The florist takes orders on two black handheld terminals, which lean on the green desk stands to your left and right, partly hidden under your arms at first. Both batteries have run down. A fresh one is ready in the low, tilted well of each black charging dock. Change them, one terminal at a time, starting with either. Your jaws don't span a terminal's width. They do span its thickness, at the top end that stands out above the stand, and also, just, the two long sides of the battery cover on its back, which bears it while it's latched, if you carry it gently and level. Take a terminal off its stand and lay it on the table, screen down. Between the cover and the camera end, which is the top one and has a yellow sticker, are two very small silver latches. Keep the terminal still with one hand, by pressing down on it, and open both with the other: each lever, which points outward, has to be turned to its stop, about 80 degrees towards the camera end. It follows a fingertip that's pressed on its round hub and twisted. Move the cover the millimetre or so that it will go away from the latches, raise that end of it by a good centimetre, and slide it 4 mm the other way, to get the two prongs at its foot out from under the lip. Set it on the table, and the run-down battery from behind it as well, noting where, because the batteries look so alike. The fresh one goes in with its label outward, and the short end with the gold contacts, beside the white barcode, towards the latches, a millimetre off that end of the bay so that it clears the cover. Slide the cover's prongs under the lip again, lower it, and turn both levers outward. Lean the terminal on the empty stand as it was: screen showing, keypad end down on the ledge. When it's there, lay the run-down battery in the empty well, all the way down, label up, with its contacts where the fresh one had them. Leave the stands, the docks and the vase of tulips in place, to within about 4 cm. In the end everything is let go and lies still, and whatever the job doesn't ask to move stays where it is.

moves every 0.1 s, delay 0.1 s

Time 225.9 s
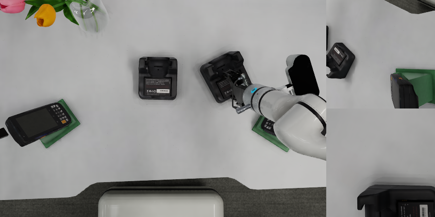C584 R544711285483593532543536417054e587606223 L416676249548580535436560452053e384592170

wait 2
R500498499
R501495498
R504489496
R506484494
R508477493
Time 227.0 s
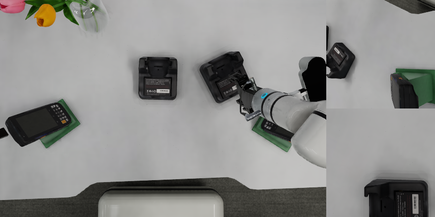C584 R545698280483593532543536417054e596599221 L416676249548580535436560452053e384592170

R504498500
R503500501
R502500500
hold
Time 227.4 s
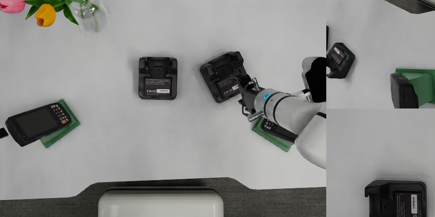C584 R546697280483593532543536417054e597598221 L416676249548580535436560452053e384592170

hold
hold
hold
hold
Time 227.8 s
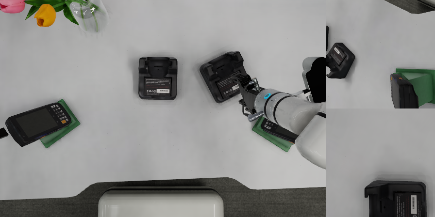C584 R546697280483593532543536417054e597598221 L416676249548580535436560452053e384592170

hold
hold
hold
hold
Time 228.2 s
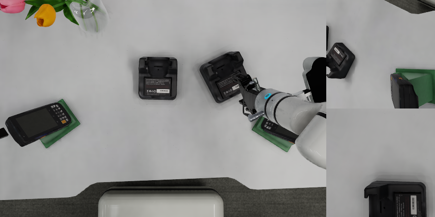C584 R547697280483593532543536417054e597598221 L416676249548580535436560452053e384592170

hold
hold
hold
hold
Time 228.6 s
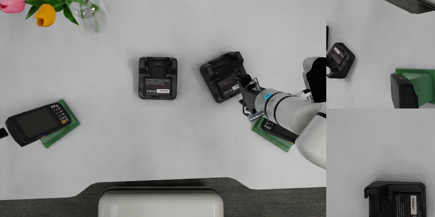C584 R547697280483593532543536417054e597598221 L416676249548580535436560452053e384592170

done
